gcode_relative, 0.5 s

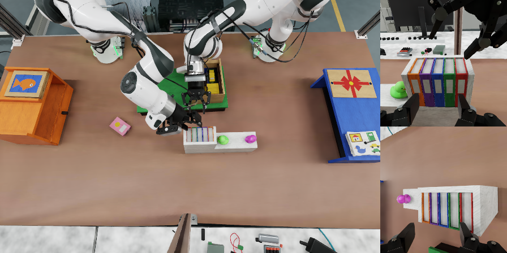R 591 35 270, 12 55 -83, 2 -84 -55, 69. L 504 52 217, 92 5 -39, 4 -100 -3, 60. Camera 853 32 1049, -32 -1 -95, 0 100 -1

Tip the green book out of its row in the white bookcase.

T1 G91 G1 X1.1 Y0.8 Z-0.2 A0.1 B0.0 C0.0 S69.0
T2 G91 G1 X-1.3 Y-0.6 Z-0.6 A0.2 B0.0 C-0.1 S59.6
